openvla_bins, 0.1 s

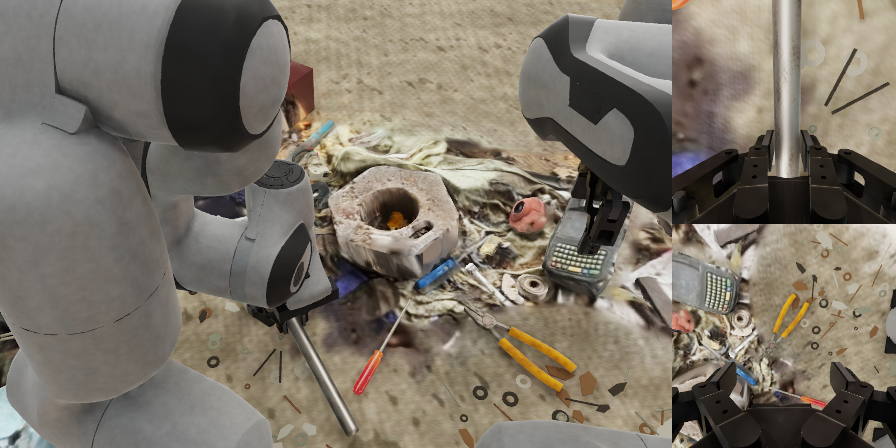R 299 -4 724, 1 66 75, -18 74 -65, 85. L -71 156 975, 0 67 75, -89 34 -30, 24. Camera 850, 0 -67 -74

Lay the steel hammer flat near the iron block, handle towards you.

128 128 128 128 128 128 255 128 122 122 128 128 128 0
